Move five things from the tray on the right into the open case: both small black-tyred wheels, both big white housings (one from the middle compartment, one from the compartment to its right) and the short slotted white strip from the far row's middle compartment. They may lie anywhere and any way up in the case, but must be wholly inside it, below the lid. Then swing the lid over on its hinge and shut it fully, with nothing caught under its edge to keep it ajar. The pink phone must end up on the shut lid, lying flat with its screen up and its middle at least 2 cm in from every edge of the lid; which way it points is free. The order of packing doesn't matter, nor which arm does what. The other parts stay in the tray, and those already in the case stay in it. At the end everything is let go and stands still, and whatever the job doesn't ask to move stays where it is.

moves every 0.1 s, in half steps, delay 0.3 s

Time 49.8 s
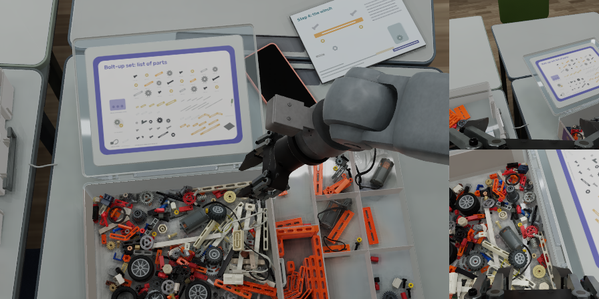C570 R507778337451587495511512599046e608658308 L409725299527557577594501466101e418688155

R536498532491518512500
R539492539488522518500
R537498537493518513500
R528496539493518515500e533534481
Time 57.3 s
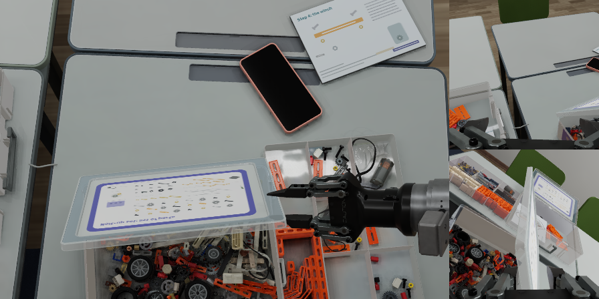C570 R516748318409539513486441580033e653680265 L409725299527557577594501466101e418688155

R505550460516490499500e503526488
R503548468518492500500
R503556468527488500500
R502546472515492499500
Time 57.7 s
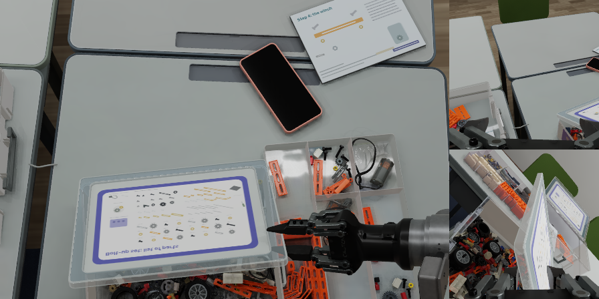C570 R516758308408537511480429567033e654684263 L409725299527557577594501466101e418688155

R503542478512494501500
R500546480520492500500
R503556478518492500500
R501550484516492499500
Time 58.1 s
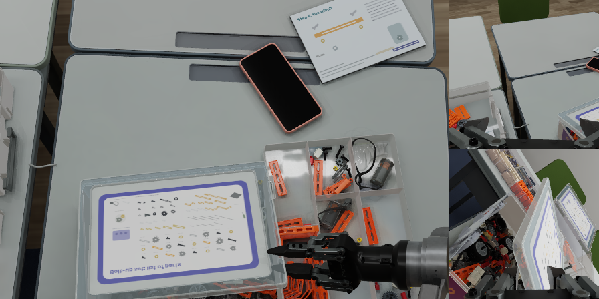C570 R517766303407535511476419554033e653688263 L409725299527557577594501466101e418688155

R504542491516492499500
R508534493516492499500e497524497
R515524497515494499500e503514488
R519514498513496499500
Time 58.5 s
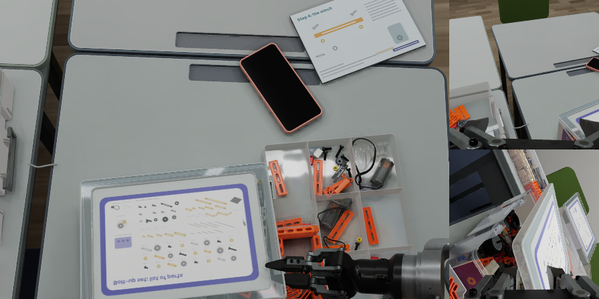C570 R517775300406533510473412540033e651692265 L409725299527557577594501466101e418688155

R522506501509498498500
R524504501506498499500
R530498502
R536496504
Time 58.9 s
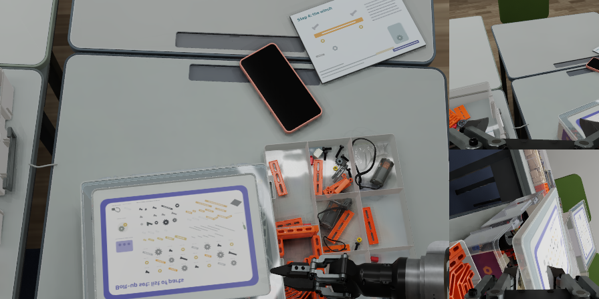C570 R519779300406533510471409529033e651694263 L409725299527557577594501466101e418688155

R540472505
R542450503
R524462503
R506486499
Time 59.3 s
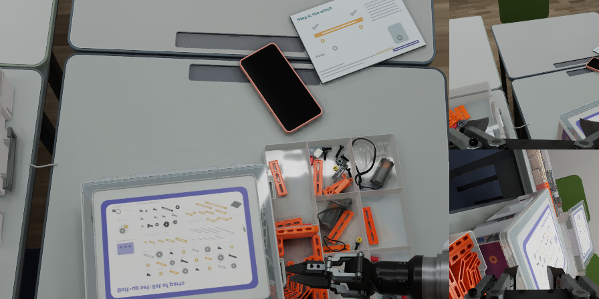C570 R526777300406533510471408527033e653691260 L409725299527557577594501466101e418688155

R499500496
hold
hold
hold
